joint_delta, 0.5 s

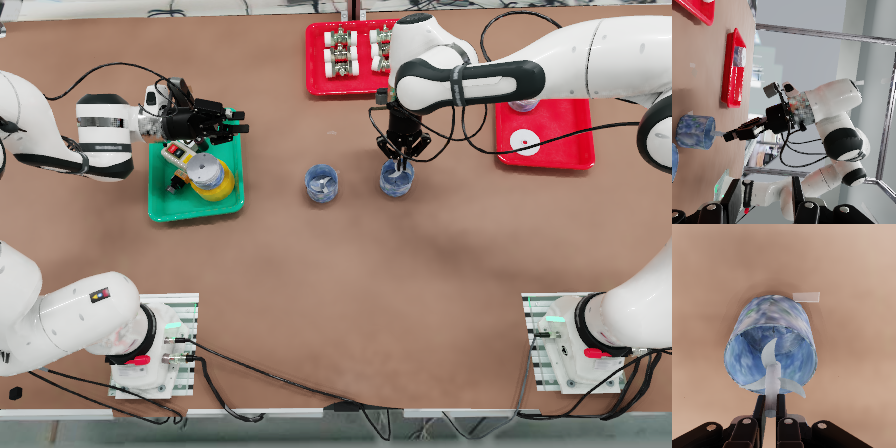R joints 6 37 39 -99 -6 109 43, 392 -112 120, -43 -1 -90, 5 -100 -1, 11. L joints 25 20 -23 -136 -83 94 56, 455 267 240, -1 -100 0, 12 0 99, 43. Camera -62 34 1051, 31 2 -95, -2 -100 -3

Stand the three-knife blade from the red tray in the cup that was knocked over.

R524561475507470546504489 L500498500496501501498499
